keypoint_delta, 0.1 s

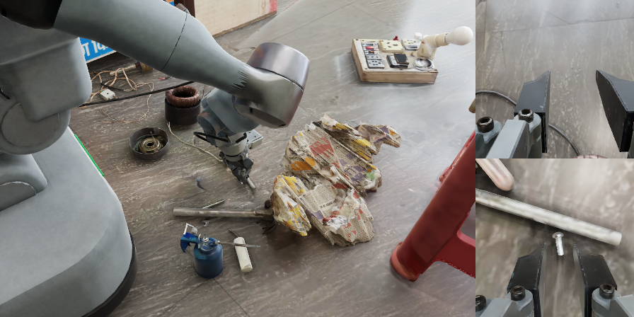R 6 992 882, 14 98 15, 74 0 -68, 19. L -112 796 1221, 65 64 41, 54 0 -84, 31. Camera 1008, 0 72 70, 100 1 0

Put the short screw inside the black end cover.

R500502499496500503503500497 L500500500498500504502500496
